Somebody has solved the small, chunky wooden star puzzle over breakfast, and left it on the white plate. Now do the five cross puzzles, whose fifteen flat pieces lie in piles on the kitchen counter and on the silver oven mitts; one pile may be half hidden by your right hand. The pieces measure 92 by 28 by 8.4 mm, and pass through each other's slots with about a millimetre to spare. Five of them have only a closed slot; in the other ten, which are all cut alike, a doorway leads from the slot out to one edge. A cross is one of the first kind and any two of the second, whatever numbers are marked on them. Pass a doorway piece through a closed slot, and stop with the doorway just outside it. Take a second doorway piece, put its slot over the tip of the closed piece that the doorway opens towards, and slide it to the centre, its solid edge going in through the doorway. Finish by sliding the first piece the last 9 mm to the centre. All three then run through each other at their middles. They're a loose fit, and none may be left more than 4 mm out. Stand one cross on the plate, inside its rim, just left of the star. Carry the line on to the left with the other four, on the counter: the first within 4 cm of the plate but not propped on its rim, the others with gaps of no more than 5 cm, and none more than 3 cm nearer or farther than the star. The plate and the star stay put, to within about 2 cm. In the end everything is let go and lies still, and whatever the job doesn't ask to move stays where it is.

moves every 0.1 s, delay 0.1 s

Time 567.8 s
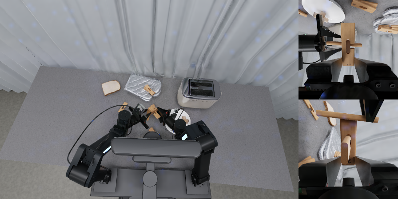C567 R516724330436517575510405530027 L504712322575537555437516576027

L502500502504498495490
L502500503504499496490
L501500502502499497490
hold
L499502500
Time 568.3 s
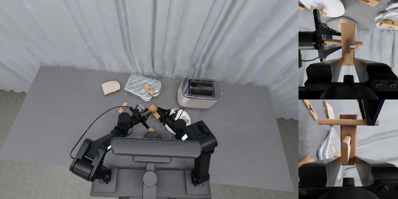C567 R516724330436517575510405530027 L505712323576529558437516576027

L499502500
L499502499
L499502499
hold
hold
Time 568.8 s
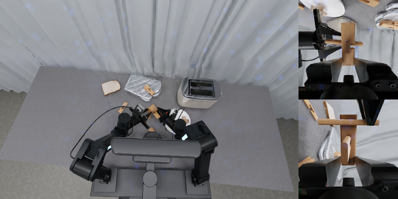C567 R516724330435517574510405530027 L505712323576529558436516575027

hold
L502502502
L505502504501501498490
L507502506
L508501506
L507500506
L506500506
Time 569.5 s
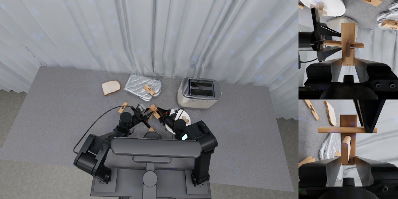C567 R516724330435517574510405531027 L508713325577528557437517576027

L505501505
L505501505
L505501505
L506501505
L503501504
